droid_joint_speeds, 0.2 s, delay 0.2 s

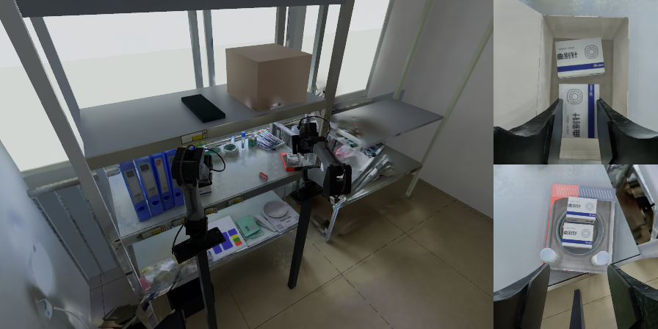R joints -23 22 24 -35 -1 0, 189 -386 138, 78 -31 -54, -37 -93 -1, 62. L joints -34 87 30 17 -20 -15, 322 158 46, 80 -11 -59, -15 -99 -1, 32. Camera -678 503 901, 69 -43 -58, -53 -85 0

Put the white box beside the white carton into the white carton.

[0.00, 0.00, 0.00, 0.00, 0.00, 0.00, 0.28, 0.00, -0.01, 0.00, 0.00, 0.00, 0.00, 0.76]
